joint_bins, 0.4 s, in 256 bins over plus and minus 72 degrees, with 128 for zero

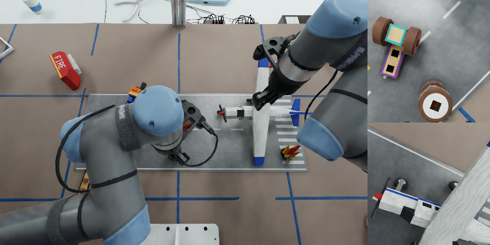R joints 47 -64 110 -102 120 28, 477 -275 173, -2 -1 -100, 42 -91 0, 48. L joints -23 -137 -100 -77 -105 -28, 346 20 120, 0 0 -100, -72 -69 0, 69. Camera 226 -18 691, 35 -1 -94, -1 -100 1

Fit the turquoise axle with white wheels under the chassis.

128 128 128 128 128 128 140 129 128 138 118 129 128 200
